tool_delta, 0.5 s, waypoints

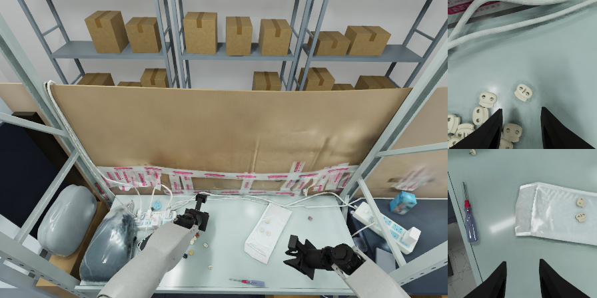R 236 832 281, -61 75 28, 41 0 91, 30. L -91 905 479, 19 79 59, 95 0 -31, 34. Base. Camera 944, 1 71 71, 100 -1 0

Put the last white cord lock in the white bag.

R499500500500500500501 L501499505500500500501 B500500501
